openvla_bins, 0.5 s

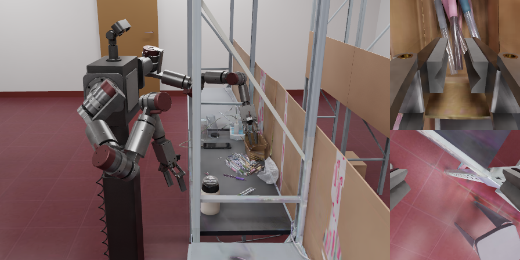R -66 223 1485, 30 91 28, 55 8 -83, 82. L 315 63 2124, 19 98 3, -98 19 7, 16. Camera 855, 0 -94 -34

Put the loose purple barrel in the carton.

128 128 128 128 128 128 254 123 116 123 128 129 129 73
